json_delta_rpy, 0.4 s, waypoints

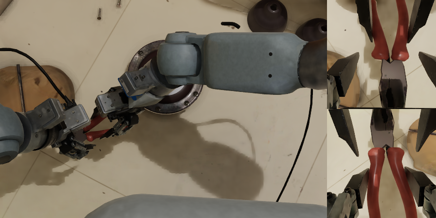R 289 187 155, -34 60 -72, 87 49 0, 50. L 277 212 168, 20 -35 -91, -86 -52 1, 77. Camera 100 28 1198, 22 1 -97, 6 -100 0

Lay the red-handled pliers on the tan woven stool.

{"right": {"position": {"x": 0.5, "y": 0.5, "z": 0.4}, "rotation": {"roll": -0.3, "pitch": 0.0, "yaw": -0.4}, "grip": 0.08}, "left": {"position": {"x": 0.1, "y": -2.0, "z": -6.0}, "rotation": {"roll": 0.1, "pitch": 0.0, "yaw": -0.2}, "grip": 0.77}}
